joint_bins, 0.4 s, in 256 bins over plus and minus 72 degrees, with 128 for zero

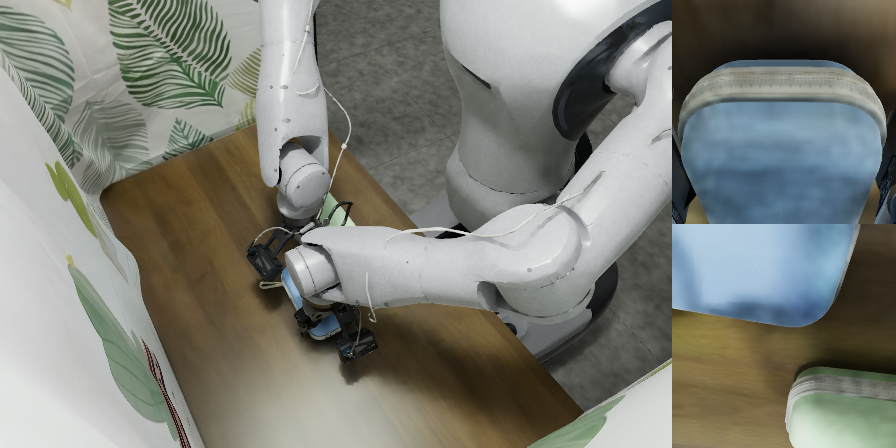R joints 19 -88 -53 -81 75 31 25, 397 -38 65, 0 8 -100, 13 -99 -8, 120. L joints 8 -76 22 -65 -154 30 50, 431 79 14, 0 -3 -100, 100 -3 0, 83. Camera 587 410 873, -28 -50 -82, -87 50 -1

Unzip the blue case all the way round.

125 132 130 133 129 120 129 254 128 128 128 128 128 128 128 128
